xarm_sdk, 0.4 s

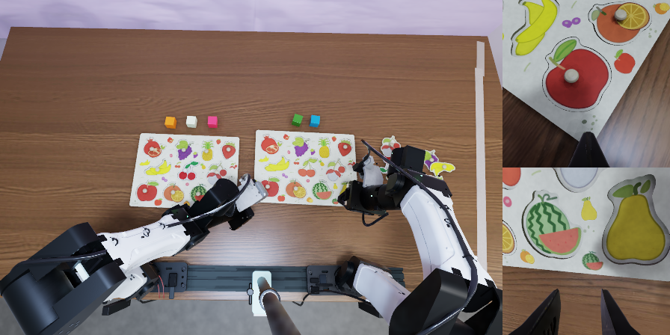R 197 -252 57, 12 33 -94, -13 -93 -34, 26. L 198 -11 34, 35 -62 -70, -85 -52 3, 0. Camera 60 0 795, 29 -1 -96, 1 -100 1
right.set_servo_cartesian([196.6, -252.0, 57.4, -160.1, -3.8, -9.5])
right.set_gripper_position(229)
left.set_servo_cartesian([198.2, -10.6, 34.4, 177.2, -45.4, -56.4])
left.set_gripper_position(0)

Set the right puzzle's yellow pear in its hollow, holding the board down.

right.set_servo_cartesian([213.2, -403.4, 68.6, -174.4, 2.8, -49.2])
right.set_gripper_position(230)
left.set_servo_cartesian([205.0, -17.4, 45.6, 179.5, -49.0, -58.2])
